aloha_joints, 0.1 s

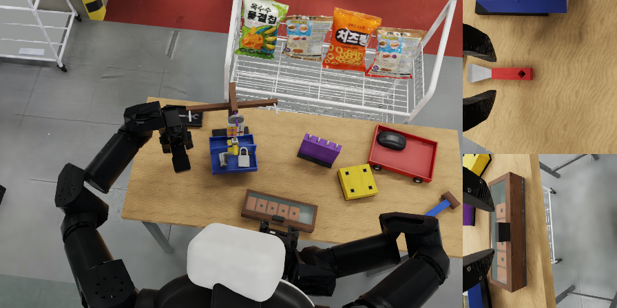R joints 108 -132 -58 -146 86 30 97, 298 -121 97, 56 -8 -82, 16 99 1, 57. L joints -61 36 -59 -69 -42 -43 -80, 533 221 64, 13 4 -99, -31 95 0, 47. Camera -8 16 1328, 39 2 -92, 9 -100 2
[-1.072, 0.624, -1.033, -1.205, -0.728, -0.749, -1.405, 0.50, 1.891, -2.309, -1.010, -2.545, 1.506, 0.530, 1.690, 0.61]

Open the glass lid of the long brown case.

[-1.072, 0.624, -1.033, -1.205, -0.728, -0.749, -1.405, 0.51, 1.888, -2.331, -1.017, -2.536, 1.505, 0.527, 1.712, 0.62]
